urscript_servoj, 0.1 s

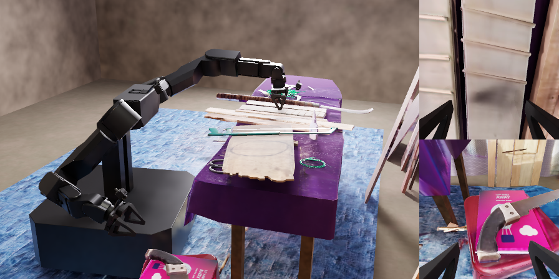R joints -137 165 114 -111 -53 43 33, 260 -502 -143, 93 -7 -37, -8 -100 1, 74. L joints 112 -45 -117 62 108 7 -80, 683 395 44, 14 -1 -99, -10 -100 -1, 79. Torso joints 340. Base. Camera 739 -1790 661, -17 92 -34, 98 18 0
servoj([-2.3931, 2.8757, 1.9873, -1.9342, -0.9221, 0.7495, 0.5835]) # right
rq_move(66) # right
servoj([1.9619, -0.7898, -2.0395, 1.0745, 1.8908, 0.1167, -1.3996]) # left
rq_move(54) # left
set_torso([0.340])
set_base([0.000, 0.000, 0.0000])

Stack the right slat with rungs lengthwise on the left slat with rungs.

rq_move(65) # right
servoj([1.9619, -0.7898, -2.0395, 1.0772, 1.8909, 0.1231, -1.3975]) # left
rq_move(53) # left
set_base([0.000, 0.000, 0.0006])
